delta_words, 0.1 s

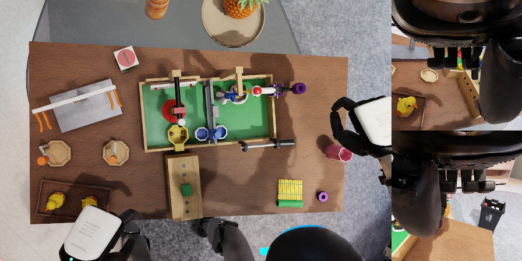R 451 710 10, -11 91 40, 22 41 -89, 0, tips -29 -88 198, -26 -104 207, -11 -72 124, 12 -75 124, 33 -86 130. L 1 715 -243, 61 79 -7, 25 -11 96, 44, tips 3 73 201, 4 134 209, 10 76 122, 32 81 120, 54 87 122. Camera 1016, 18 98 -5, 98 -18 0

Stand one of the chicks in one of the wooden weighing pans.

R right 0 tipaway 0t500500500i500501500m500500500r500500500 L left 42 down 6 away 3 tipaway 3 cw 6 tipleft 4 open 13t500499500i500502500
